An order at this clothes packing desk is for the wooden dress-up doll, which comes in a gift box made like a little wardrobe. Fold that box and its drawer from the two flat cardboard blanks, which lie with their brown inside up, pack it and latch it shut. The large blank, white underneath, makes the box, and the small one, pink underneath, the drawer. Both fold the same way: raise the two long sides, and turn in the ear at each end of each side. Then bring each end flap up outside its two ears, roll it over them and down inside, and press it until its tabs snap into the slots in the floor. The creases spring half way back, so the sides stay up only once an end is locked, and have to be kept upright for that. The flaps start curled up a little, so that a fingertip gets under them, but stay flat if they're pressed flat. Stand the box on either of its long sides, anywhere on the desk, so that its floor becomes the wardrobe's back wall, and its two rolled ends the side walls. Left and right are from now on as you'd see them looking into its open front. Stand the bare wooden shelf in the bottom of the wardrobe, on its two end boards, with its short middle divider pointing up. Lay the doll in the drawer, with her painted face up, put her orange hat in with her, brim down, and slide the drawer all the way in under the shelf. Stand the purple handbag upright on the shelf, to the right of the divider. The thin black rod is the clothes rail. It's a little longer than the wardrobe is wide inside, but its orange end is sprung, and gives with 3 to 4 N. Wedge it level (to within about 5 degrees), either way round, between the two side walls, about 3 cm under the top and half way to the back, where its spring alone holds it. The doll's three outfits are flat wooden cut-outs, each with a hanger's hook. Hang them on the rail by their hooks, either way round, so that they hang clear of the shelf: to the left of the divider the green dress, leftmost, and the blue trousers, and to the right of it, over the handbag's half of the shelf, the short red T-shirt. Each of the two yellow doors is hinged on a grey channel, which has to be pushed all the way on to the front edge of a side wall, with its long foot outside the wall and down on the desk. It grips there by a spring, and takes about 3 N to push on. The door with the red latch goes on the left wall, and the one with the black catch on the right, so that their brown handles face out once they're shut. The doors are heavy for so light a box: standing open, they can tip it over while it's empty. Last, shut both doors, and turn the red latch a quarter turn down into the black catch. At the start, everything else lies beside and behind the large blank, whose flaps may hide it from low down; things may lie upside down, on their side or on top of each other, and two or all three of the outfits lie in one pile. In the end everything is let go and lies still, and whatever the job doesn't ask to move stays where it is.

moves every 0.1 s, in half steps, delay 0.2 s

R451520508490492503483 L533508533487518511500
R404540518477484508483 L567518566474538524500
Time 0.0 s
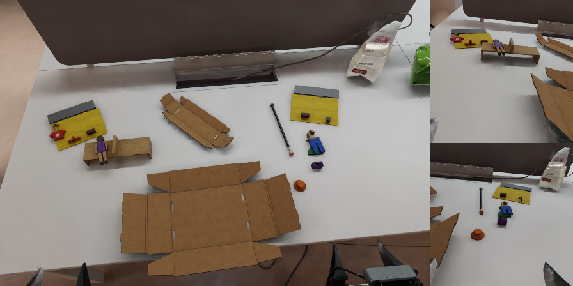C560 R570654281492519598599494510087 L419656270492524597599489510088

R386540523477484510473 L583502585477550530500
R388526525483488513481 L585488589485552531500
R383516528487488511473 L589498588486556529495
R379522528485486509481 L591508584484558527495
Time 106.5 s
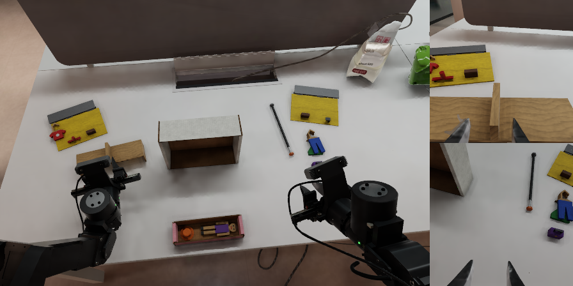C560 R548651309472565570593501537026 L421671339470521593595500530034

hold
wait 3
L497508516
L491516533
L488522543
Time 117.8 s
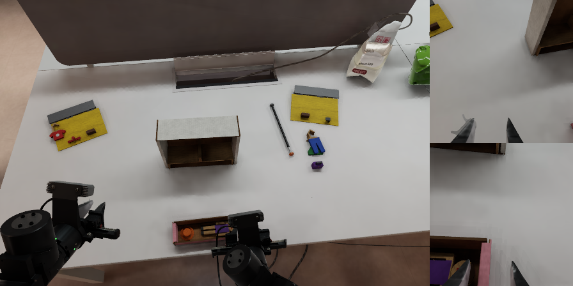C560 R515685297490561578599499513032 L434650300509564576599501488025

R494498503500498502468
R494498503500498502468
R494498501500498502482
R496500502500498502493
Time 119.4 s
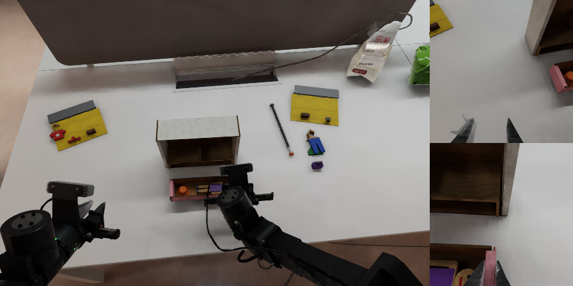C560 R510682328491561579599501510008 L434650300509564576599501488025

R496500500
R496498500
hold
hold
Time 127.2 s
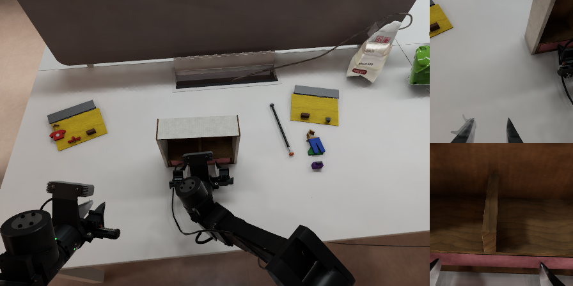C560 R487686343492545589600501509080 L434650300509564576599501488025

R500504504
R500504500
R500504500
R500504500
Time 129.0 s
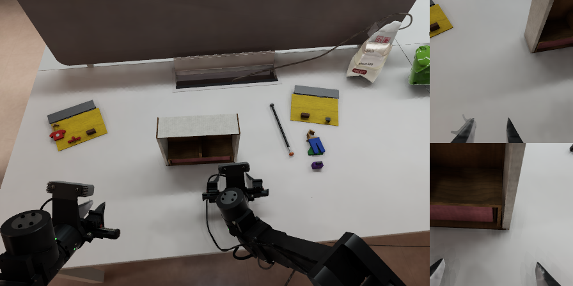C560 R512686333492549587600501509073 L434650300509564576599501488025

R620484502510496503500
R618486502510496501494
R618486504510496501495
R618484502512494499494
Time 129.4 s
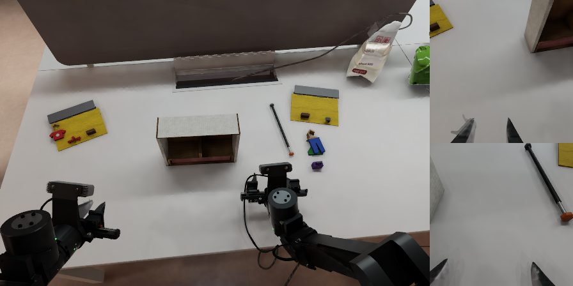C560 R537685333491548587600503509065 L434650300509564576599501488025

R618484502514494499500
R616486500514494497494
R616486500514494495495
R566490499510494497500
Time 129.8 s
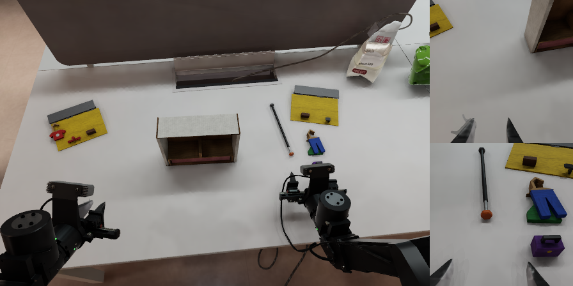C560 R562684333491543590600502509058 L434650300509564576599501488025

R516494499506494499500
R488496497504494500500
R494498498
R496500498
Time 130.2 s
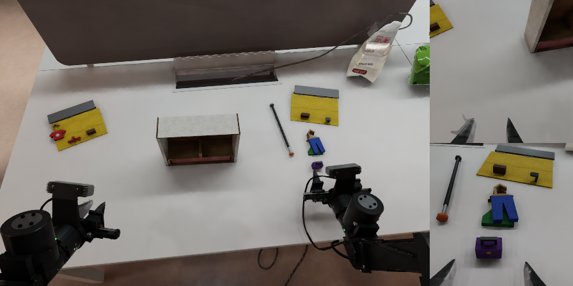C560 R574682334490539592599500511055 L434650300509564576599501488025

R496500498
R496500498
hold
hold
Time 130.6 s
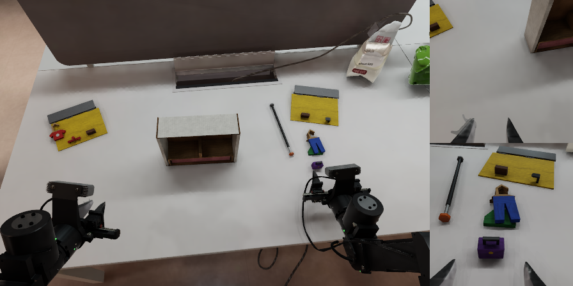C560 R574682334489538592599500511055 L434650300509564576599501488025

hold
hold
R499512514498498500500
R498522530500496500500
R497528538
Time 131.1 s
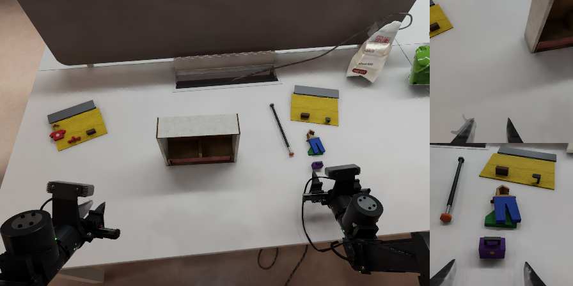C560 R573683334489538592599500512055 L434650300509564576599501488025

R497528540500496500500
R497518534
R498512526
R501506512
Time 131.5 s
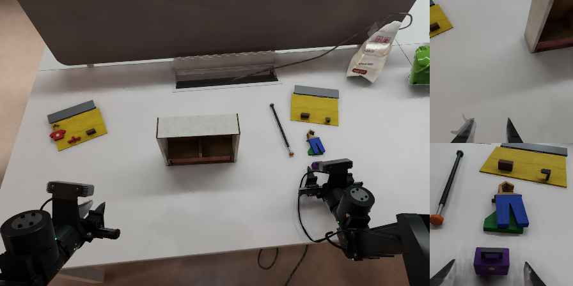C560 R572688340487538591599501514055 L434650300509564576599501488025

R500504504
R500502502500500498462
R500500502500500498462
R502498502500500498476
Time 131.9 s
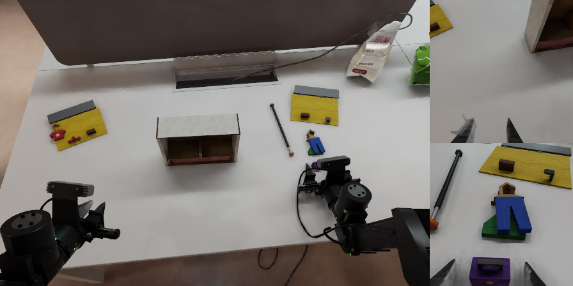C560 R572689343486538591599501515047 L434650300509564576599501488025

R502498502500500500490
R502498502500500500490
R502500500500500500490
R498466500
R494432500
R454436496500502500490
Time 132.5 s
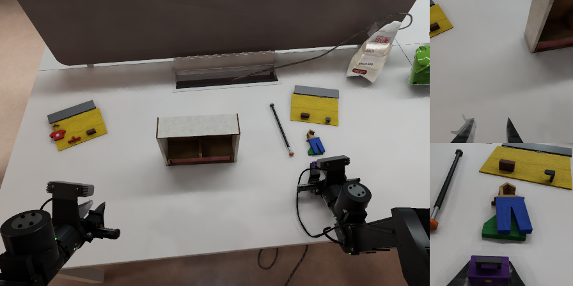C560 R572689343486539591599500515027 L434650300509564576599501488025

R417468489494504501490
R387496485492502503490
R387498485494506503490
R387496489496508502490
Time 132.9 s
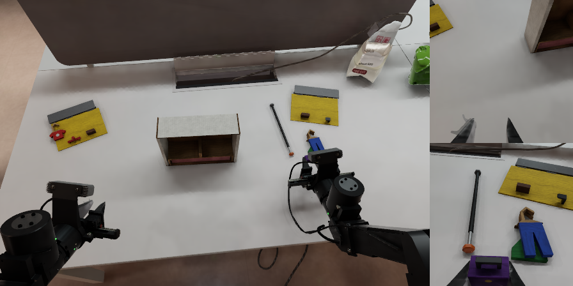C560 R560679342485539591599499516027 L434650300509564576599501488025

R387492489498508502490
R389494489500508502490
R389500487498510502490
R389502487500510502490
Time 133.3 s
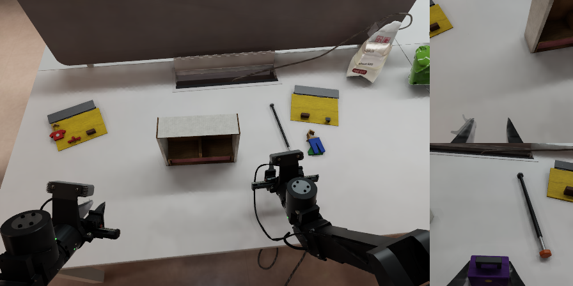C560 R536678340486540591599500515027 L434650300509564576599501488025

R389500489500508500490
R389500489502508500490
R389498487504508500490
R437500491502506500490
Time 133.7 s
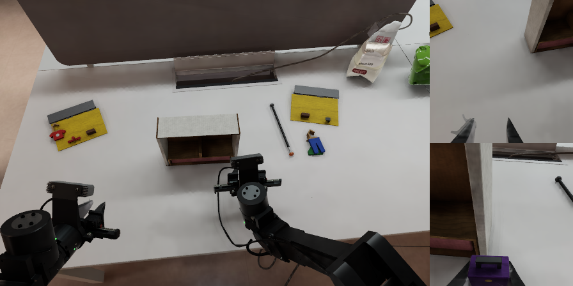C560 R513677338488539591599500513027 L434650300509564576599501488025

R484502497
R512502505500508500490
R510500505500506500490
hold
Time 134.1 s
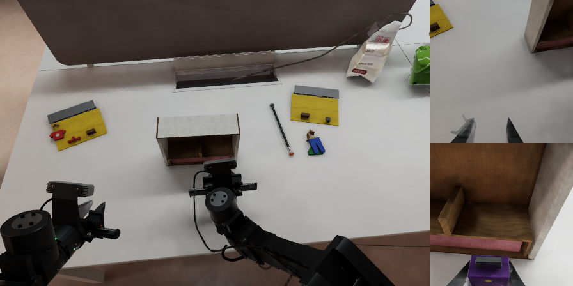C560 R501677336489538592599499512027 L434650300509564576599501488025

hold
hold
R500502524498502500490
R496506544494502500490
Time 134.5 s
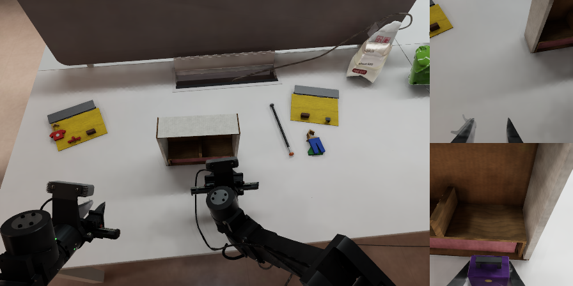C560 R502677336490538592599499511027 L434650300509564576599501488025

R498508544494500500490
R501510534494500500490
R498510528
R496506524496498500490
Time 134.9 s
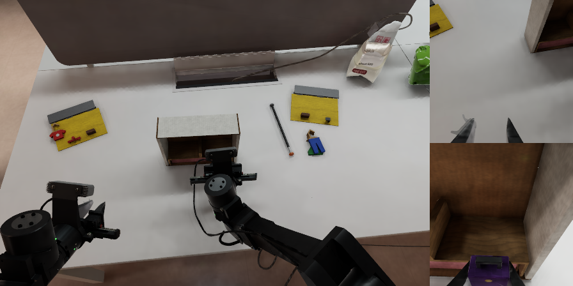C560 R502677343492540591600499509027 L434650300509564576599501488025

R498506520
R499504518496500500490
R497504512
R497504510
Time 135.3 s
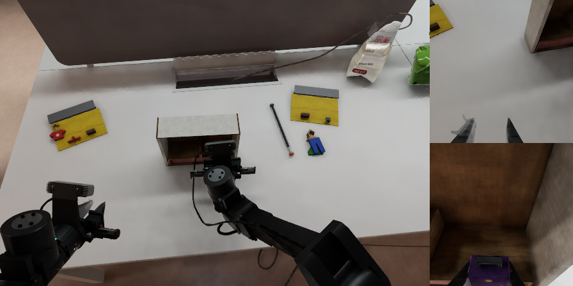C560 R501678348492542591600499509027 L434650300509564576599501488025

R499504512
R501504516
R499502512
R500502506498498500514
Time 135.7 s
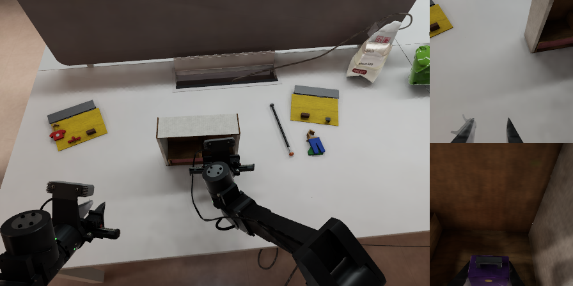C560 R501679350493542590600499508027 L434650300509564576599501488025

R498500502498498500511
R500500502500498500507
hold
hold
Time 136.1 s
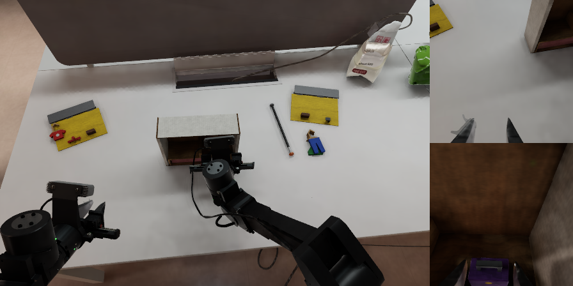C560 R501679351493543590600499508037 L434650300509564576599501488025

hold
hold
hold
hold
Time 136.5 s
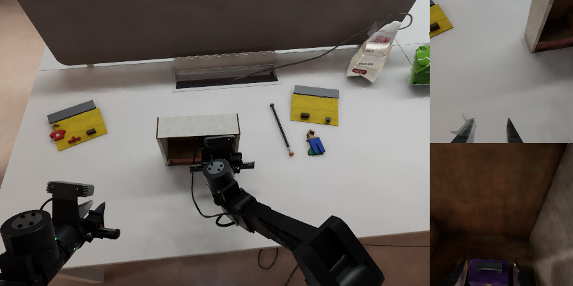C560 R501679351492543590600500509037 L434650300509564576599501488025

hold
R501496460
R505492420
R519484411498500500500
R537486423496498500500
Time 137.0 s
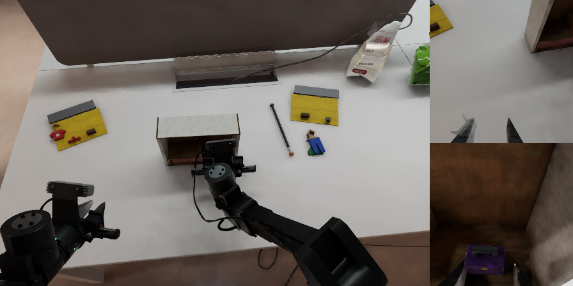C560 R502680346492544590600499509037 L434650300509564576599501488025

R578490454492498497500
R604494477488496495500
R616498502485494493500
R615502514483490493500
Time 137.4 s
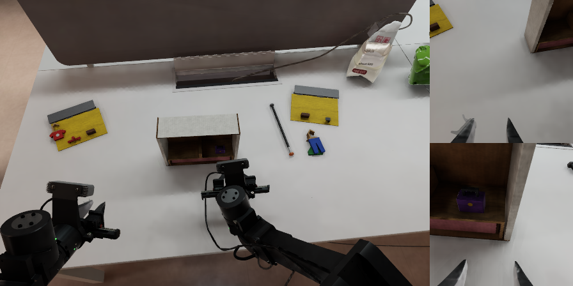C560 R512680332491549587599498512037 L434650300509564576599501488025

R606508529480488494500
R601510540480486496500
R589508560480486498500
R580504573482486501500
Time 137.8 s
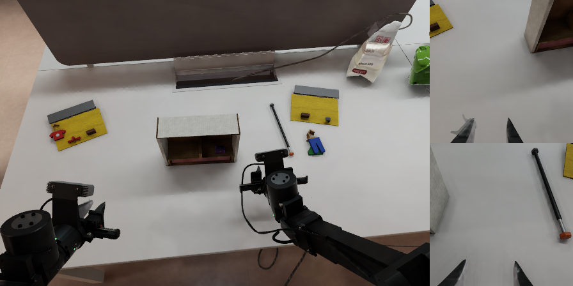C560 R535680336490558581599497515037 L434650300509564576599501488025

R567508584484486501500
R559514585484488503500
R530512549488492501500
R505508510492494501500
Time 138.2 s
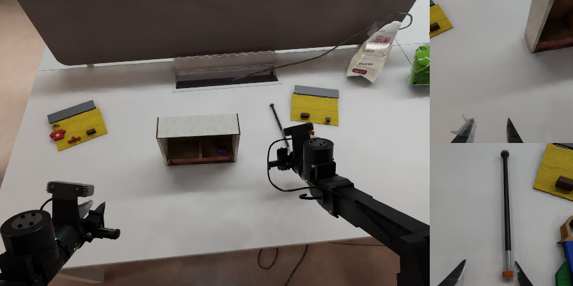C560 R552681352485565575598500520037 L434650300509564576599501488025

R488506495496494500500
R492502499
hold
hold
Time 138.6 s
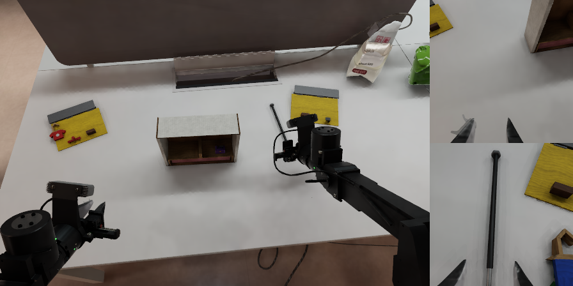C560 R554682356482567572597501523037 L434650300509564576599501488025

hold
hold
hold
hold
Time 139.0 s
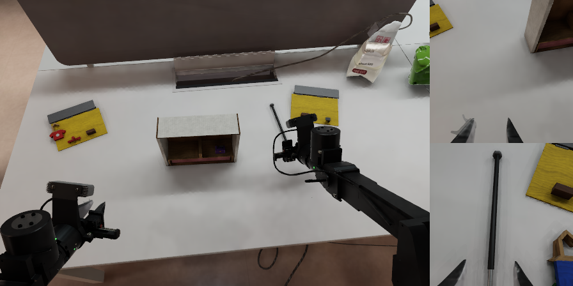C560 R554682356482567572597501523037 L434650300509564576599501488025

hold
R497516510 L528490506510496471500
R496530522 L555480511519492441500
R494538526 L575470516523494422500
R494534530 L577464520521496415500
R496522528 L579462521517502415500
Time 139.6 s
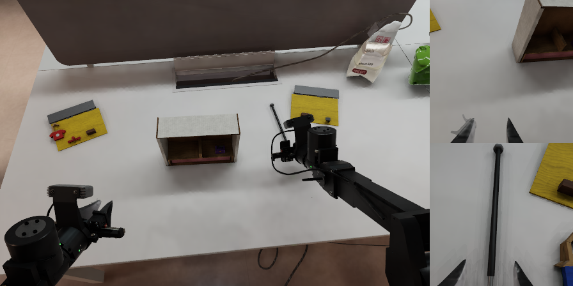C560 R553687358482568571597501524037 L440649301519557580598481490025

R498516522 L579462519513506415500
R499504514 L579460517509512414500
R501500506 L579460515507518414500
R502500502500500500463 L581458515503524416500
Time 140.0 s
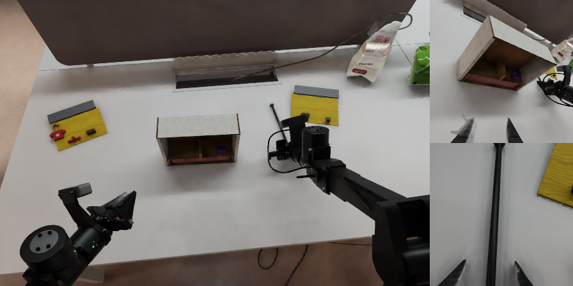C560 R552691362482568571597501524037 L456644305542533584576436487025

R502500502500500500463 L581456513499530418500
R500464498500500502478 L579456511494536421500
R499428494500500502495 L580454509492542425500
R486398477497494512495 L582452507490548429500
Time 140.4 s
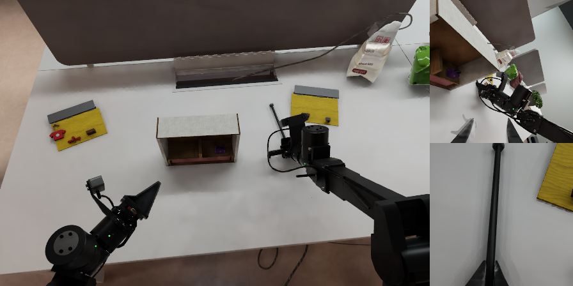C560 R552691363482568571597501524006 L472639308564506577532407481025

R473384464494488522495 L582454505488552433500
R460392445487482531495 L550468498492534457500
R457402434483480535495 L519482494498516482500
R452406428481480539495 L500490496500504494500
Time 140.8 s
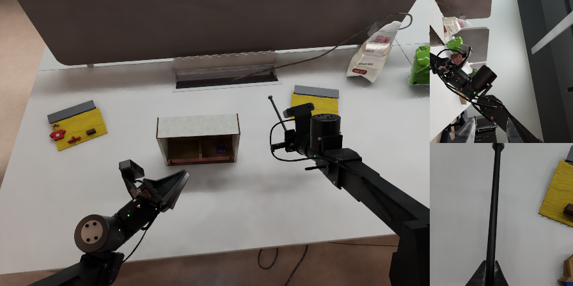C560 R548674358472568568595510530006 L488631309580481557486402486025

R450406426479480540495
R446408421474478542495
R447412417472476542495
R443418411470476544495
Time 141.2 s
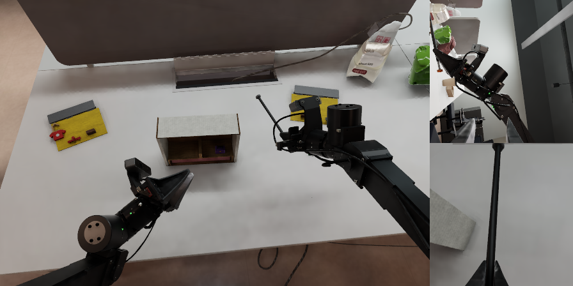C560 R538655345448566555585535539006 L490629309581477554481403488025

R442424407466476545495
R436430402462472545495
R432434398460470547495
R429446392456468549495
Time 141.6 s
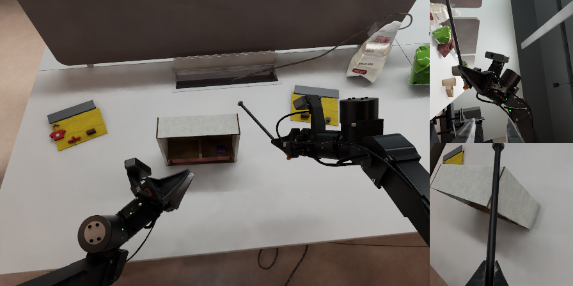C560 R526640328425556534566563541006 L490629309581477554480403487025

R429452390454468548495
R429472388450466548495
R429484388448464546495
R458488430469478530495
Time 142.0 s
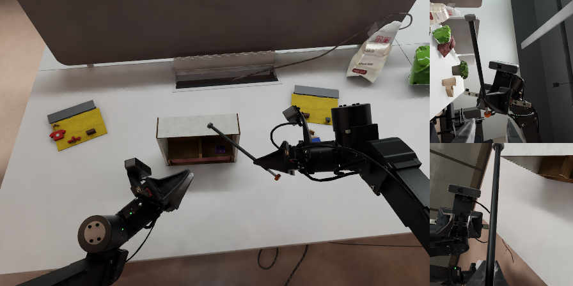C560 R513629308407536505536589529006 L490629309581477554480403487025

R484484473489490515495
R500484496500498506495
R502490498
R500492496
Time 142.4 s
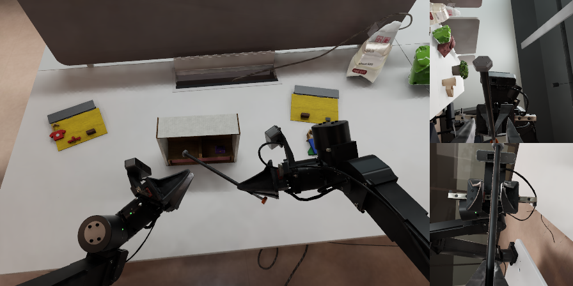C560 R505627296403521488519597515006 L490629309581477554480403487025

R500492496
R500494496
R500496498
R500496498
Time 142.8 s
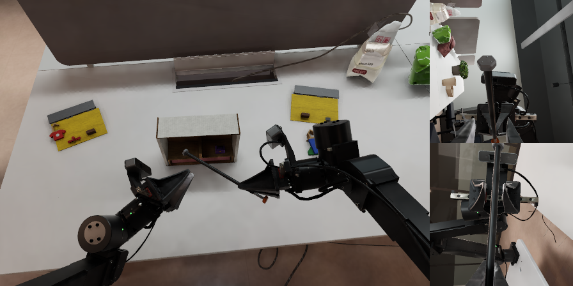C560 R505627296403520488518597515006 L490629309581477554480403487025

hold
hold
hold
hold
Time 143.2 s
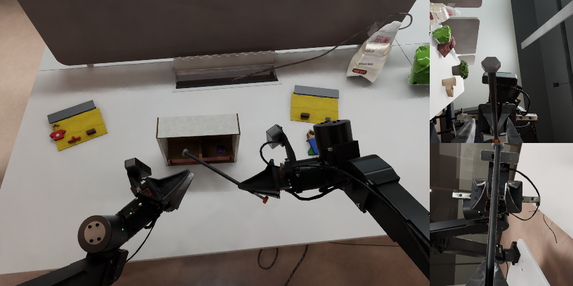C560 R505626296403520488518597515006 L490629309581477554480403487025

L525492514
L550484526500496500500
L546488526
L524498520
L507502513
L501500508
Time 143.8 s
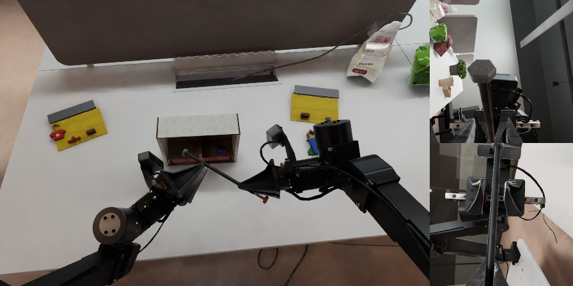C560 R505626296403520488518597515006 L497627311581476554480403487025

L500500504500498502475
L502500504500498502475
L502500504500498502487
L500500504500498500494
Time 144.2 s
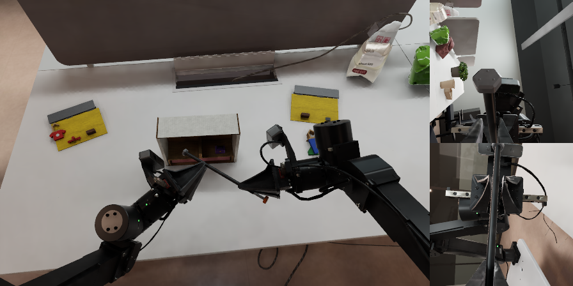C560 R505626296403520488518597515006 L497627313580477555480403488009

L500500502500498500494
L500500502500498500494
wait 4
R500500500500500500516
R500500500500500500516
R500500500500500500512
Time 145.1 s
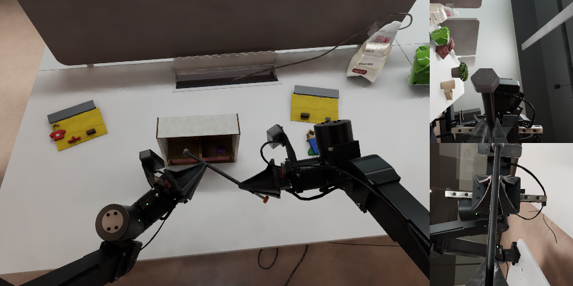C560 R506626296403520488518597515007 L497627313580477555481403487006

L502498496
L502498496
L502498496
L500498496
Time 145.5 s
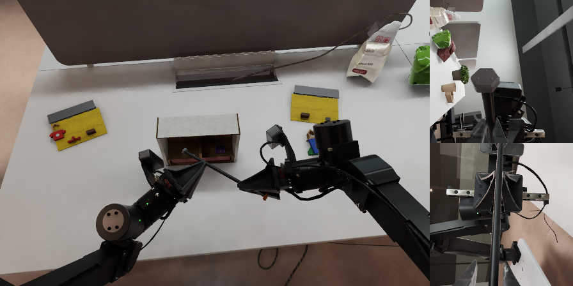C560 R505626296403519488517597515021 L497628314579477557481403487006

R542496505
R584488509502502498500
R583530519509500485500 L483482515492476499494
R558576521516496473500 L465468529486452499494
R534610531525496462500 L452486542482436502494
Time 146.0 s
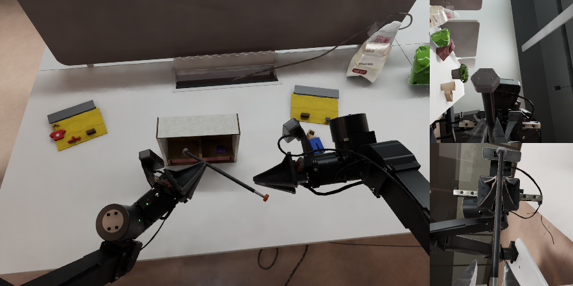C560 R515624299403521490519597518021 L497627313579477557481403488006

R528618545534500459500 L448522544479432506494
R521620558540504457500 L450568542475434510494
R521622566542506455500 L451584538479436512494
R514616573546510454500 L455602534481442512494
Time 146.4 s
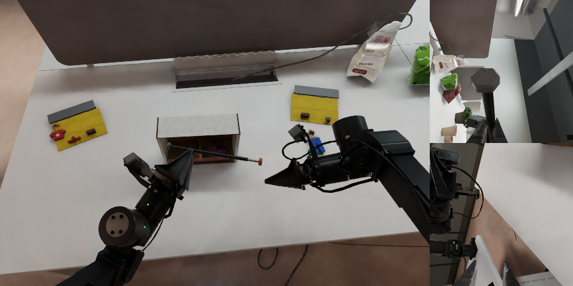C560 R522643305410543495539586533021 L488626321553485584485401491006

R511610581548514454500 L459610529483448513494
R505598589554522456500 L464604523489454513494
R500590592558528459500 L466598521491458511494
R491568590561534465500 L477556512495474508494
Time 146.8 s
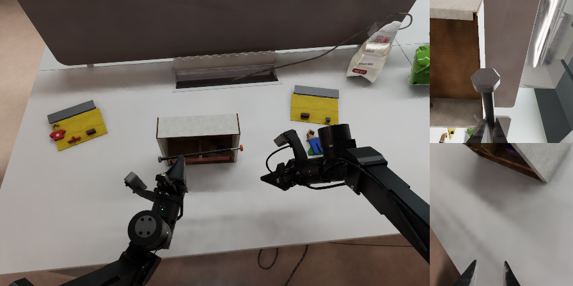C560 R525666318426565515562559551021 L480647328521500598495400501006

R485548585563538469500 L488516503500488504494
R478524572562544477500 L496492502
R475506562564548481500
R469488540563554491500
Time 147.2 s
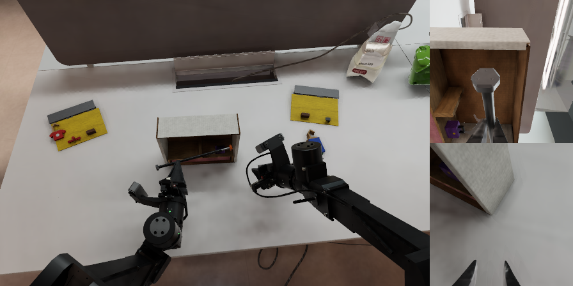C560 R523680333447568552582523553021 L476657331507503600499400503006

R468474521562558497500
R462462495558560507500
R460456477557562513500
R481468482537542511500
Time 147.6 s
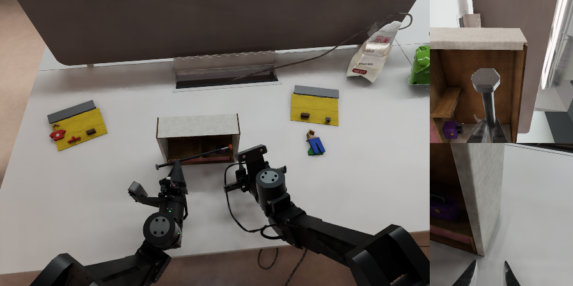C560 R515680340473545585595499531021 L476656331507503600499400503006

R504482494517522507500
R519488508506512504500
R514498505502508502500
R506500500
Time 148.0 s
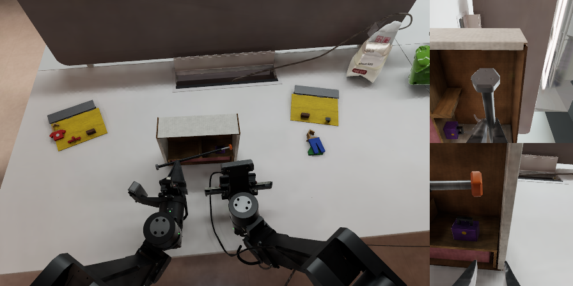C560 R511675338489526596599498512021 L476656331507503600500400503006

R506500500
R504500500
hold
hold
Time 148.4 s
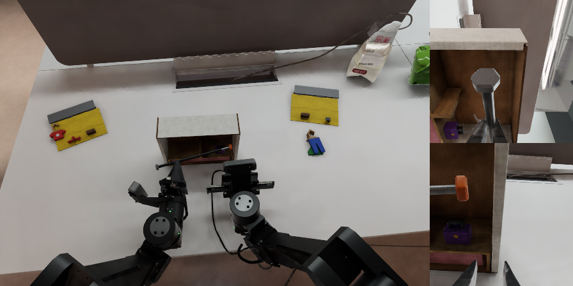C560 R512674339491526596599499510021 L476656331507503600500400503006

hold
hold
R500504522 L501500510
R500508544 L502500522
R501512556 L502502528
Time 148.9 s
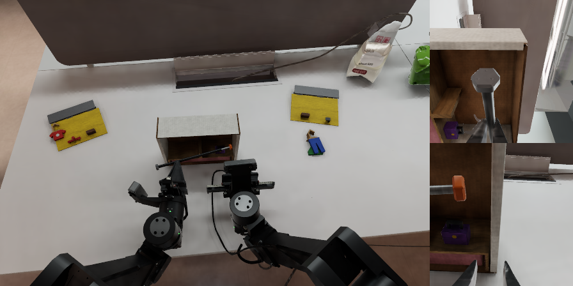C560 R512674339491525596600499509021 L476656331507503600500400503006

R501516556 L500504528
R499514534 L502504528
R495510510 L504504528
R496504500498498496479 L504504528
